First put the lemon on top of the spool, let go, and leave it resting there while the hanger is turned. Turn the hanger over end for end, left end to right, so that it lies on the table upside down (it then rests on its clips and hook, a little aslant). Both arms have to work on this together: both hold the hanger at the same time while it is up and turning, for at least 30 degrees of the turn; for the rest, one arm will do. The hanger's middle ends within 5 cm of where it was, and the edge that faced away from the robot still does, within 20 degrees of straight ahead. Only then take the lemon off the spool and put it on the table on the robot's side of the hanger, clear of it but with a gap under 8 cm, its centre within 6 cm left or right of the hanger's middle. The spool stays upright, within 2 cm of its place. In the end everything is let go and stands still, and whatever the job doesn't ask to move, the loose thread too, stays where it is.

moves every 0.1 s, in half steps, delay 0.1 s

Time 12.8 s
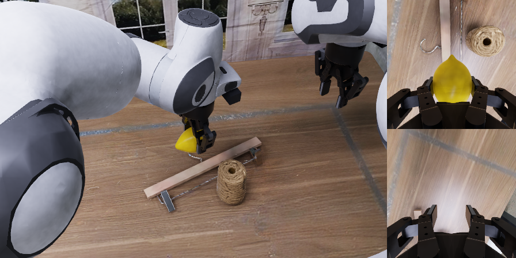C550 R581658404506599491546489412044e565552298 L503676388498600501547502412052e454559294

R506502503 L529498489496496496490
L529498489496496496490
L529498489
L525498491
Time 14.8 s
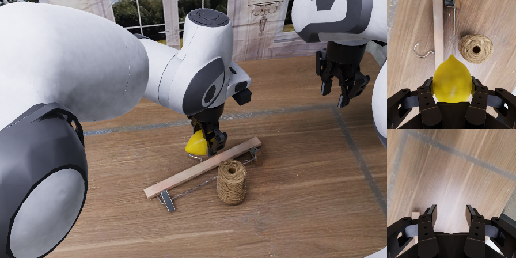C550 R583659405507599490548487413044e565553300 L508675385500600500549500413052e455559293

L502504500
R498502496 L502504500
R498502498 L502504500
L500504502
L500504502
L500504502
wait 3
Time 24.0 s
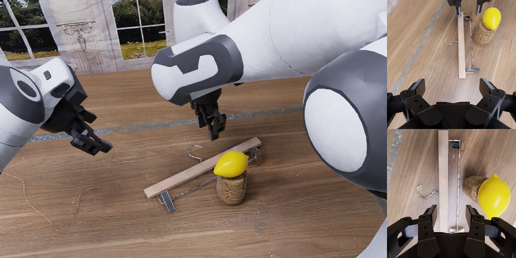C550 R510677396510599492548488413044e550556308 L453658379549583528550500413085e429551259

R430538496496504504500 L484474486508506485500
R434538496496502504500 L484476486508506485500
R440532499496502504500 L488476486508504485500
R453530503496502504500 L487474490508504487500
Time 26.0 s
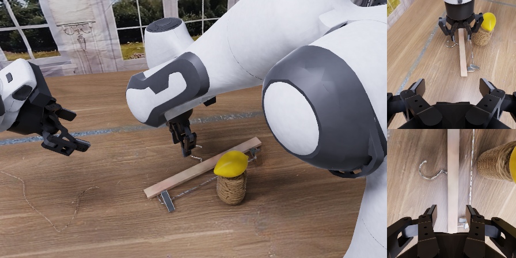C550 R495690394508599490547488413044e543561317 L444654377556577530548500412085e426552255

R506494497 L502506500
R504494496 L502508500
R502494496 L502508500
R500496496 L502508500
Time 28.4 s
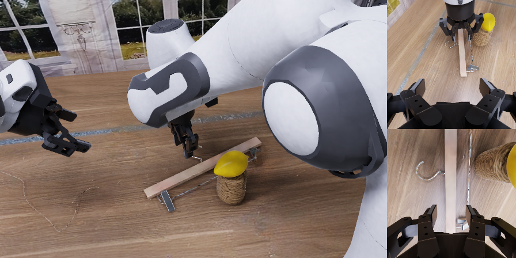C550 R496691393508599490547487413044e543561317 L444654377556577530548500412085e426552255

R502598498
R502596502
R499586506
R497572508
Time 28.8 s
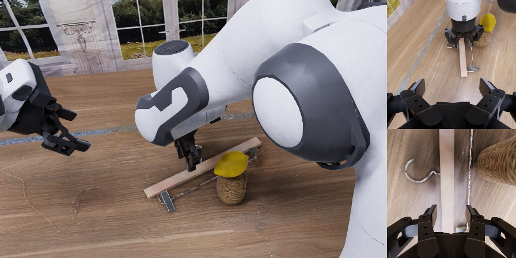C550 R497703390507599489547487413044e541563321 L444654377556577530548500412085e426552255

R497556510
R497546510
R497540510
R497536510
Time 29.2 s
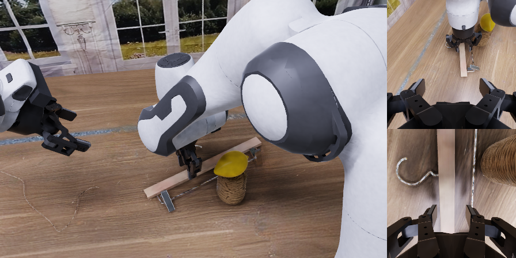C550 R498709390507599488547487413044e540566325 L444654377556577530548500412085e427552255

R497536510
R497536510
R497538510
R495536509
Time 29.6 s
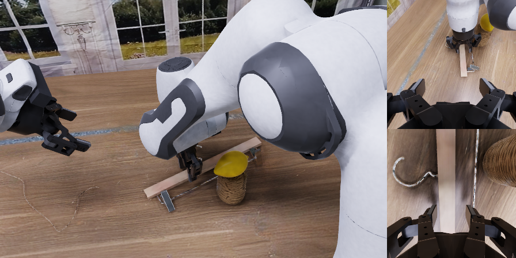C550 R498712390507599488547487413044e539567326 L444654377556577530548500412085e427552255

R495532509
R495528509
R495522511
R495520511
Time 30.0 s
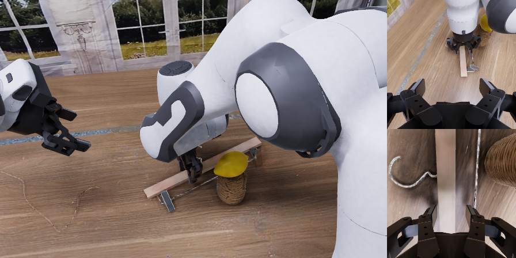C550 R498714390506599488547487413044e538568327 L444654377556577530548500412085e427552255

R495518511
R495518511
R495518509
R495514509
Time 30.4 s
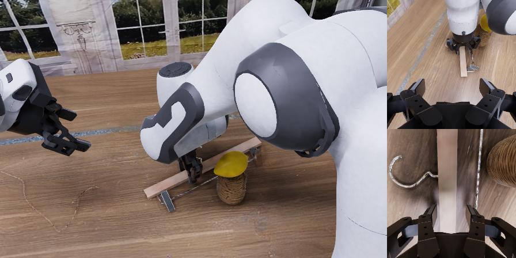C550 R498715390507599489548487413044e538569328 L444654377556577530548500412085e427552255

R495508509
R495502507
R497498506
hold
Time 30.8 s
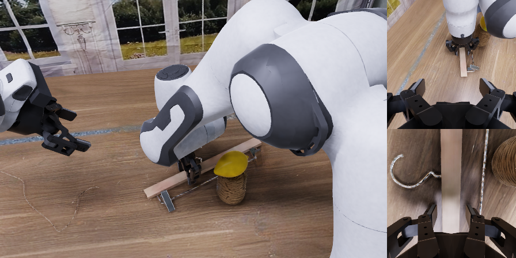C550 R497717391508599490548488413044e537570329 L444654377556577530548500412085e427552255

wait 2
R502498498
R502498498
R502498498
R502498498
R502498498
R502498498
R502498498
R502498498500500500460 L500500500500500500460
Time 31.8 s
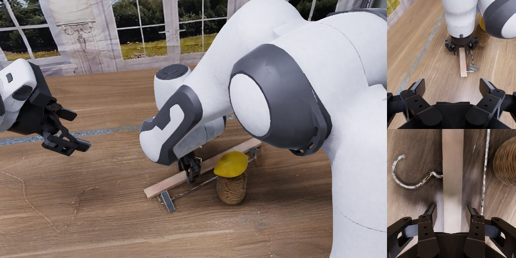C550 R497717391508599490547488413044e537570329 L444654377556577530548500412085e427552255

R502498498500500502460 L500500500500500500460
R502498498500500502460 L500500500500500500461
R503500494498500500470 L500500500500500500476
R503502492498500500474 L500500500500500500492
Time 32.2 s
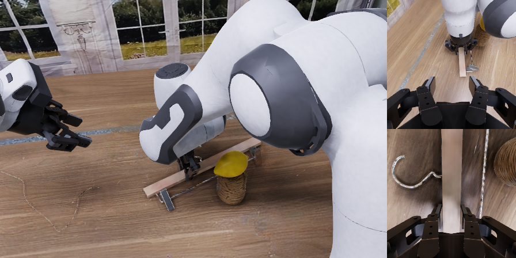C550 R497716392508599490547488413026e537570329 L444654377556577530548500412049e427552255

R503500494498500500474
R503500494498500500474
R503500494
R503500494
R503500494
R503502494
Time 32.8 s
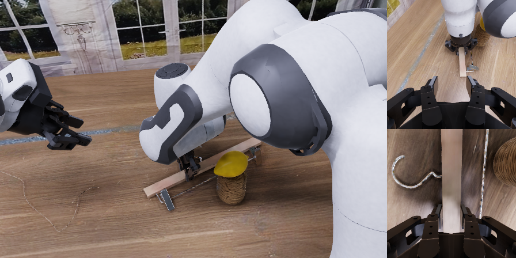C550 R497716392508599490547488413026e537570329 L444654377556577530548500412045e427552255

R500502496
R498478504 L506500503
R493454511 L511498505502500498500
R488426519 L519496510505500491500
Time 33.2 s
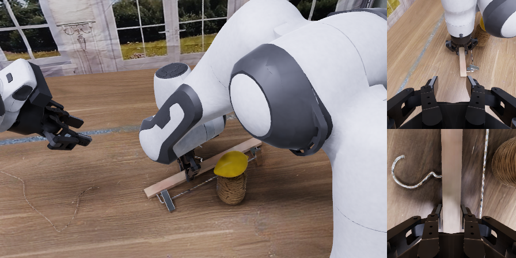C550 R498716391509599489547486413026e538570328 L444654377557577530548500412045e426552255

R480400532 L523494513510500485500
R473382539505500507490 L523496513512500481500
R474404533505500507490 L511500507510502487500
R474404531503500510490 L511502507512502481500
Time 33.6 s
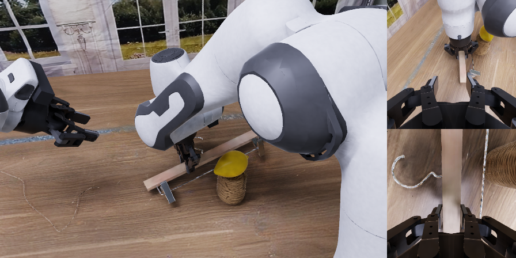C550 R498706393511599488547485413026e539566325 L448653379562571534549499413045e426552256

R475406527501500512490 L513500508517502476500
R477416527501500512490 L513500508517502476500
R474406529497502522490 L513502508519504474500
R472398529492502531490 L517500508520504470500
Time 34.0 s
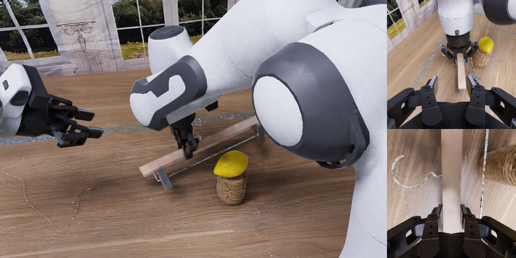C550 R496695395508599487546485413026e542563320 L450652380570560538549498413045e425552258

R477408527492502531490 L513502508517502474500
R479404528492502537490 L513504510517502476500
R475402527489504543490 L513502510519502474500
R471396523486504549490 L517500512519502472500
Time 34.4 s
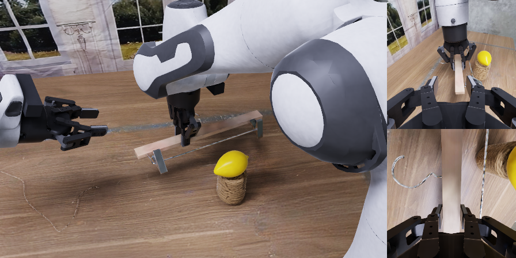C550 R494683396494598481547486413026e546560317 L453651381579545543548498413045e425552263

R469390523486504553490 L517504512520502470500
R469388523488504553490 L517506512520500470500
R467386520488504553490 L519508512520500470500
R466388518488504553490 L519510512520500470500
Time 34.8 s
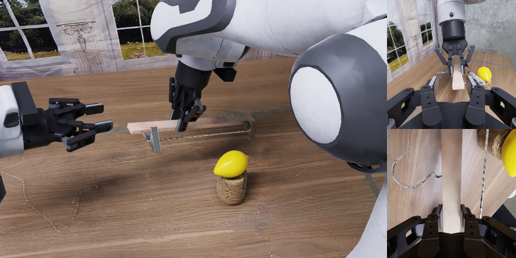C550 R492670397470591471547488413026e550559315 L456648383585525546548498412045e427552270

R464388516488504553490 L519510512520502470500
R462390516488504553490 L517512512520502470500
R462392514488504553490 L517514512519500472500
R464392514488504553490 L517516512519500472500
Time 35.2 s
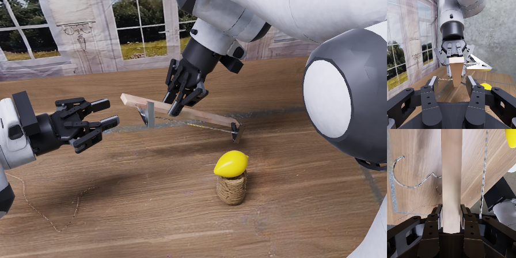C550 R488656396448577463548491413026e554558315 L459647385588504548548498412045e432554282

R464392512486504553490 L517514512519500472500
R467392510486504551490 L515512510518500470500
R467394510486502551490 L515512510518500470500
R466400512490502547490 L513512510515500476500
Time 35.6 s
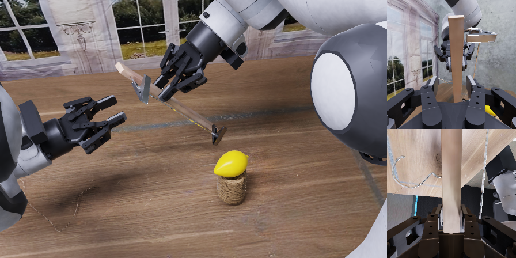C550 R483641394430557457548493413026e556558315 L463646387587485547547499412045e439558296

R466410512493502539490 L513512508512500481500
R470422515494504532490 L509508507510500485500
R474434515497504526490 L507502505510498487500
R480452518500504520490 L504500502507498491500
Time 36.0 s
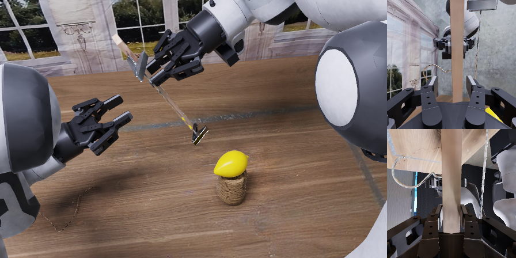C550 R479629393421540454549496413026e557558315 L465647388585473545547499412045e442564306

R484458518502504514490 L502500500505498495500
R486460516503502510490 L500500498
R486460516503502510490 L500498498
R486458516503504508490 L500498498
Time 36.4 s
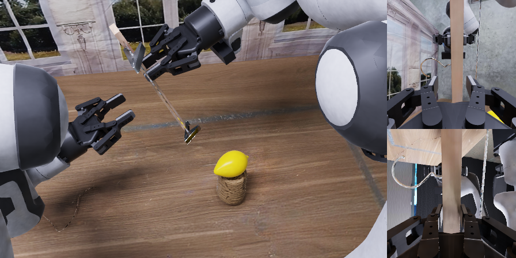C550 R478625392419536453549497413026e557558315 L466647389584470545547499412045e443566309

R486460516503504508490 L502498498
R488460517503504506490 L502500498504498496500
R488460515501506506490 L502500498
R490462515501506506490 L502500498
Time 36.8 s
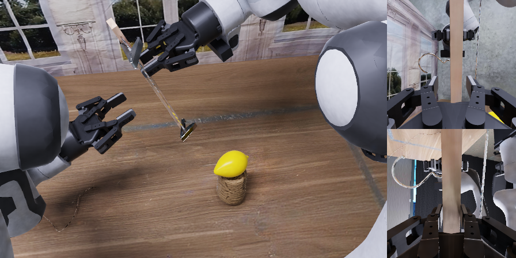C550 R476623392419534452550498413026e557558315 L467647389584469545547499412045e443566309

R492468515502506504490
R494472515502506504490 L498504498
R494474515502506502490 L496504496
R494476515502506502490 L496504496
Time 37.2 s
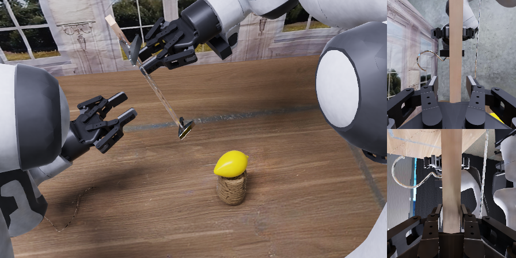C550 R476621392419533452550499413026e557558315 L467646390584469545547499412045e443566309

R494476515502506502490 L496504496
R496478514 L498502496
R497486512
R497494508
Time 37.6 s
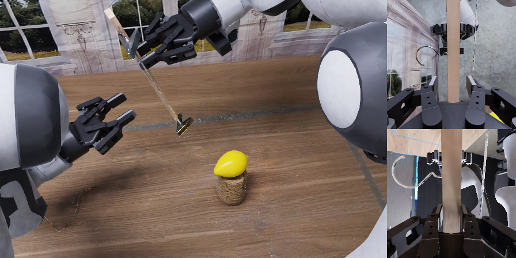C550 R476619393417533454549500413026e557557314 L467647389583468545547500412045e443566309

R498502504
R498506502
R498506502
R498506500
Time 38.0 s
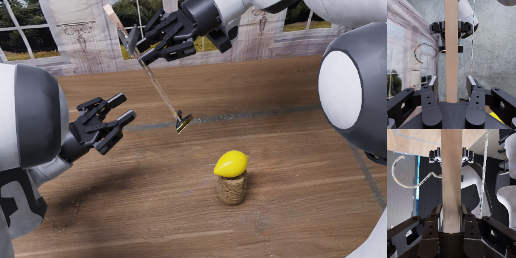C550 R475618394417533455548500412026e557557314 L467647389583468545547500412045e443566310

R500506500
R500506498
R500506498
R500504498
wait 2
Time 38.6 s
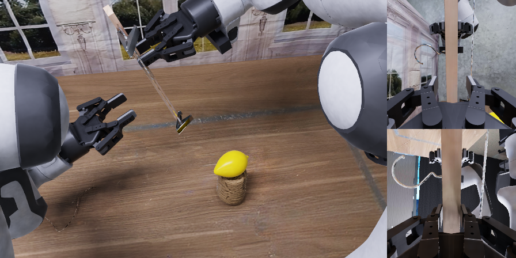C550 R475618394417533455548500412026e557557314 L467647389583468545547500412045e443566310

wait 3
L521490513
L540482523
L559476531500500498500
L564474534
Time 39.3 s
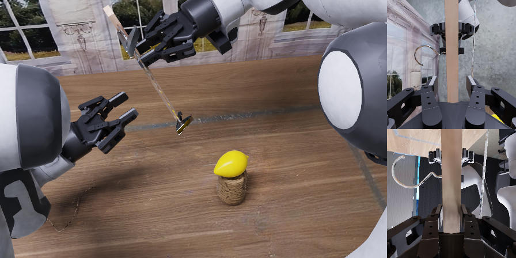C550 R475618394417533455548500412026e557557314 L469646390583466545548500412045e444566309

L561474533
L545478529
L533480528
L525482527494502501500
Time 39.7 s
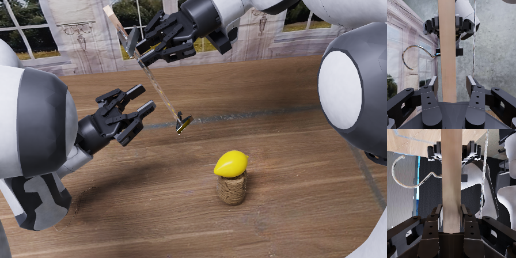C550 R475618394417533455548500412026e557557314 L477644393582465545548501412045e446565307

L521486527494502501500
L521486525494502501500
L516490522494502501500
L518490520494502501500
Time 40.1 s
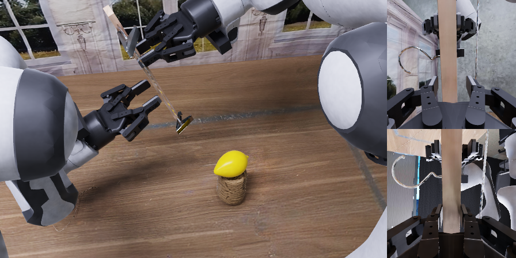C550 R475618394417533455548500412026e557557314 L480642395582465545548501412045e446564306

L518490522494502501500
L516490520494502501500
L516490520496504502500
L514490520496502502500
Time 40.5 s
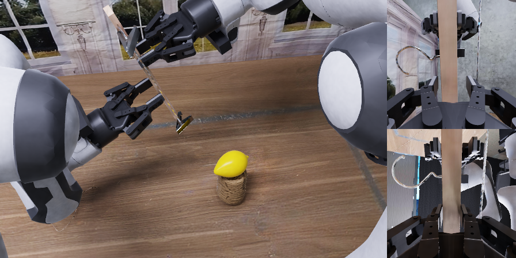C550 R475618394417533455548500412026e557557314 L482642396582465545548501412045e447564306

L512492518494502501500
L510494517494502501500
L508494515494502501500
L506494515494502501500
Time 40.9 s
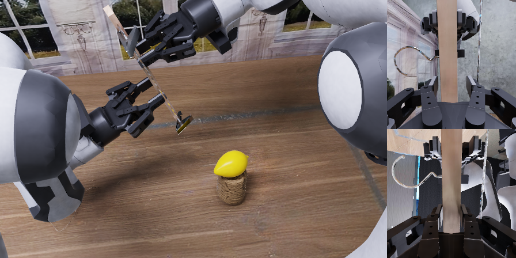C550 R475618394417533455548500412026e557557314 L482641396582465545548501412045e447564306

L506494515494502501500
L506494515494502501500
L505492513
L503494508
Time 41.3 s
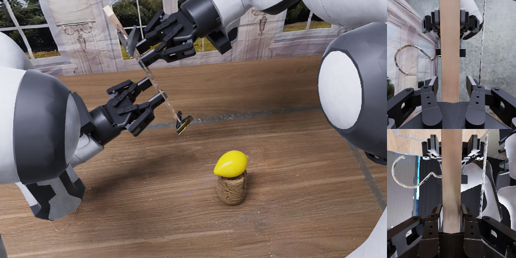C550 R475618394417533455548500412026e557557314 L483641397583466545548499412045e447564306

L502496504
hold
hold
L500504498
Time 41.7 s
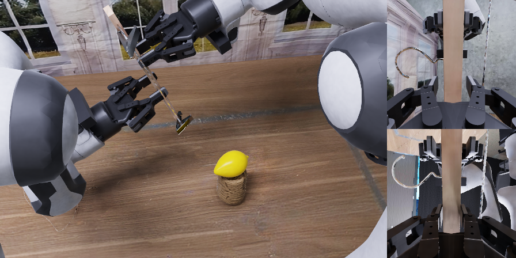C550 R475618394417533455548500412026e557557314 L483640398583466545547499412045e447564305

L500504498
L500504498
L498504498
L498504498
L498504498
L498504498
L498504498500500500460
L498504498500500500460
L498504498502500500460
L498502498502500500471
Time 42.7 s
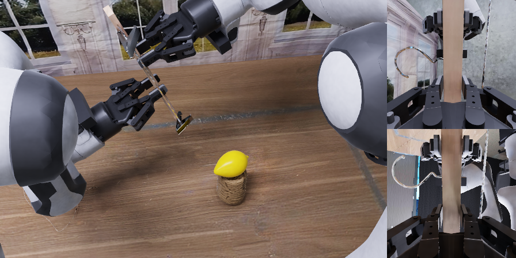C550 R475618394417533455548500412026e557557314 L483640398583466545547499412028e447564305

L498502498502500500474
L498502498502500500474
L498502498502500500474
hold
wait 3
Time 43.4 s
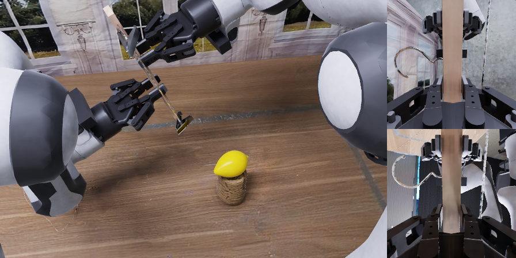C550 R475618394417533455548500412026e557557314 L483640398583467545547499412026e447564305

R504500502495500507490 L496502498497500508490
R505498505492500513490 L494504497492500513490
R511496507487500525490 L493504495487500525490
R517492508482500534490 L491502493482500534490
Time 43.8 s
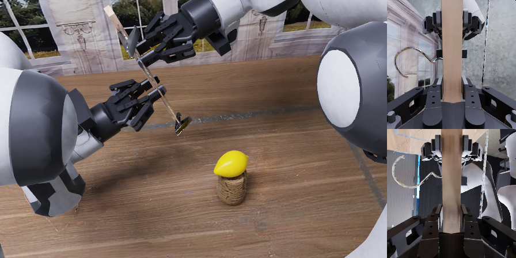C550 R475619394416530455548500412026e557558315 L483641398583469545548499412026e446563304

R523486509477500540490 L489496489477500540490
R525482507475498541490 L489490487475500541490
R526482505475498541490 L490488483475500541490
R524484505475498541490 L488486482475498541490
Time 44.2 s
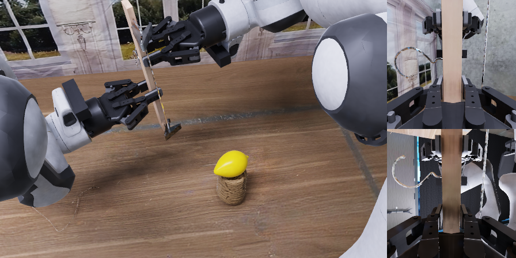C550 R478619397412510454547501412026e558561322 L481643398588489547547500412026e442558295

R522488503477496542490 L488486482475498541490
R522490503477496540490 L488486482477498540490
R516490502483496528490 L491488487483498528490
R516492502485496528490 L491486487483498528490
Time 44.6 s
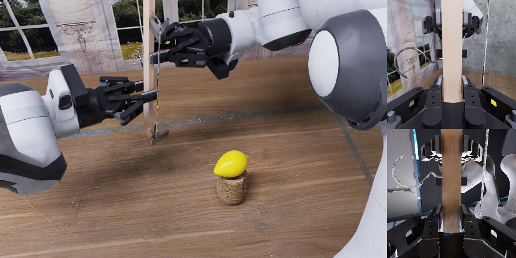C550 R480619398412488454547500412026e560566329 L479643397588512546547500412026e437554283

R518492504482496530490 L491484489483498528490
R516490504487498527490 L493484491485498524490
R516490504487498527490 L493482491487498525490
R516488504489498525490 L495480493487498523490
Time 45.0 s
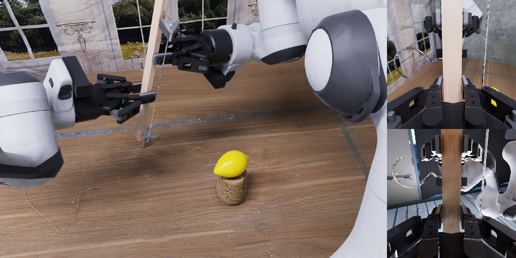C550 R482620398415474455547500412026e561569334 L478643396585526545547499412026e434552276

R512486503492498517490 L496480496492498517490
R510486503494498513490 L498480498495498511490
R506486503497498508490 L500480498497498506490
R506484503 L500480500
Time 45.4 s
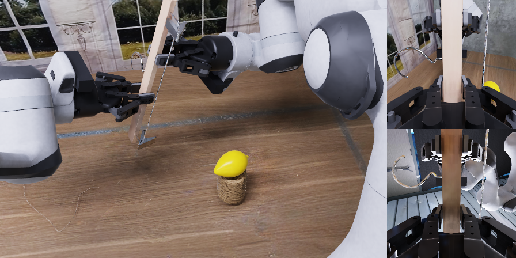C550 R483620398417466456547500412026e561572337 L477643395583533544547499412026e433552273

R504484502 L500480500
R504484502 L500480500
R504486502 L500482500
R504490502 L500486500
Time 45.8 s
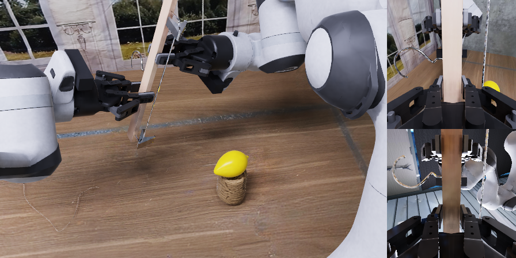C550 R483619398417465456547500412026e562572337 L477642395583535544547500412026e432552272

R502494502 L500490500
L500496500
hold
hold
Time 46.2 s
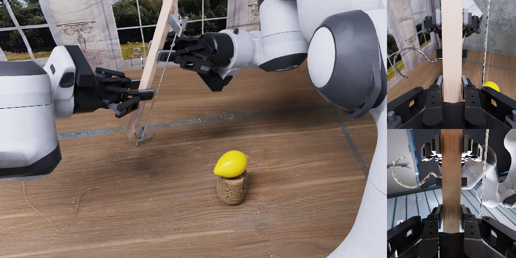C550 R484618399418464455548500412026e563572337 L477641395582536545548500412026e432552271

hold
hold
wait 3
R500502500500500498519
R500502500500500498519
